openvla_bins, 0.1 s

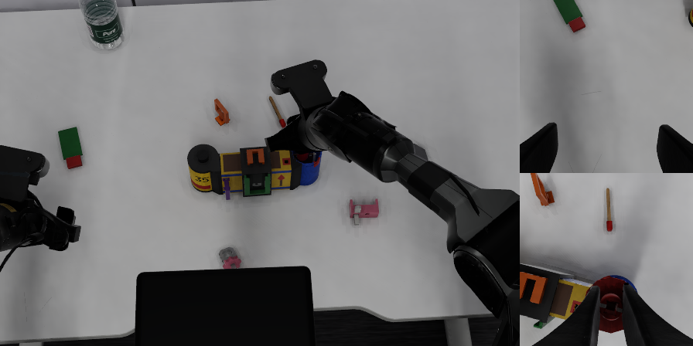R 67 -64 1155, -17 -4 98, 94 -30 15, 15. L -292 60 1054, 11 -2 99, 98 20 -10, 66. Camera 1144, 0 -45 -89

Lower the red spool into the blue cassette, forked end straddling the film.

128 130 131 128 128 128 0 128 128 128 128 128 128 170
